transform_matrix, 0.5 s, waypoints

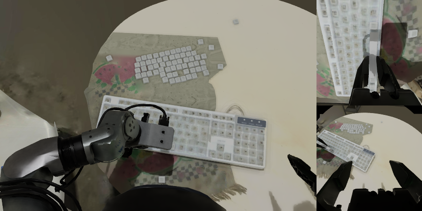R 240 -264 190, 71 36 -61, 43 -90 -4, 82. L 268 66 37, 8 -27 -96, -99 8 -11, 15. Camera 96 17 699, 38 4 -92, 10 -100 0
right matrix: 0.564 0.426 0.708 0.240 0.233 -0.904 0.359 -0.264 0.793 -0.038 -0.608 0.190; gripper: 0.082
left matrix: -0.101 -0.992 0.081 0.268 -0.960 0.075 -0.271 0.066 0.263 -0.105 -0.959 0.037; gripper: 0.015

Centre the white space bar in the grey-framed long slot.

right matrix: 0.563 0.426 0.708 0.240 0.233 -0.904 0.359 -0.264 0.793 -0.037 -0.608 0.190
left matrix: -0.102 -0.992 0.076 0.267 -0.961 0.079 -0.266 0.068 0.258 -0.100 -0.961 0.030; gripper: 0.008
